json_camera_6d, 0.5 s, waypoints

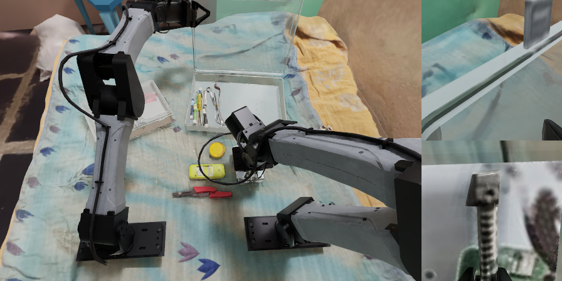R 115 67 605, 5 25 97, 100 -9 -3, 14. L -35 -426 644, 77 -36 53, 63 58 -52, 61. Camera 603, 1 -49 -87
{"right": {"position": [0.115, 0.067, 0.605], "rotation": [-0.078, -0.963, 0.256, 0.996, -0.088, -0.027], "gripper": 0.014}, "left": {"position": [-0.035, -0.426, 0.644], "rotation": [0.118, -0.731, -0.672, 0.631, 0.578, -0.518], "gripper": 0.061}}

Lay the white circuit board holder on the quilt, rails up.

{"right": {"position": [0.108, 0.070, 0.625], "rotation": [-0.060, -0.977, 0.205, 0.998, -0.065, -0.016], "gripper": 0.000}, "left": {"position": [-0.034, -0.426, 0.644], "rotation": [0.119, -0.731, -0.672, 0.631, 0.578, -0.518], "gripper": 0.061}}
